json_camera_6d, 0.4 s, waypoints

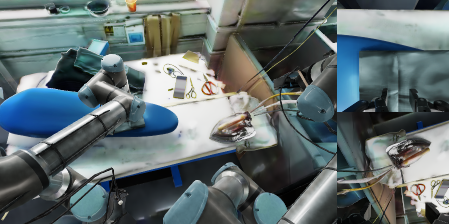R 425 -85 736, 1 9 100, -100 -5 2, 88. L -195 5 967, -1 57 83, -97 20 -15, 39. Camera 972, 1 -56 -83
{"right": {"position": [0.425, -0.085, 0.736], "rotation": [-0.053, 0.994, -0.093, -0.999, -0.052, 0.016], "gripper": 0.088}, "left": {"position": [-0.195, 0.005, 0.967], "rotation": [0.252, 0.800, -0.545, -0.968, 0.202, -0.151], "gripper": 0.039}}

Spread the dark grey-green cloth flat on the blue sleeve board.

{"right": {"position": [0.425, -0.085, 0.736], "rotation": [-0.053, 0.994, -0.093, -0.999, -0.052, 0.016], "gripper": 0.088}, "left": {"position": [-0.196, 0.007, 0.971], "rotation": [0.253, 0.800, -0.544, -0.967, 0.204, -0.151], "gripper": 0.039}}
